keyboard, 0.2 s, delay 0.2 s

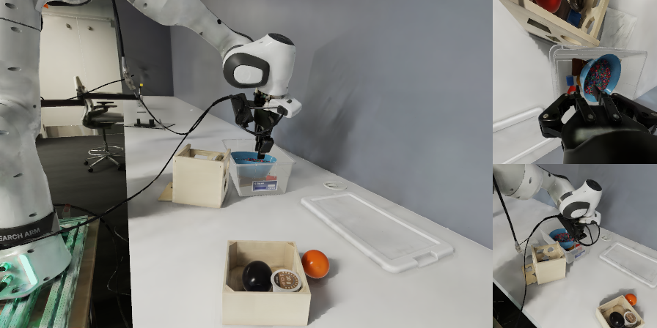R 51 233 816, -8 93 37, -19 -38 91, 36. Camera 366, 1 32 95, 100 -3 0

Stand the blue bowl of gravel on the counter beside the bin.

> x1
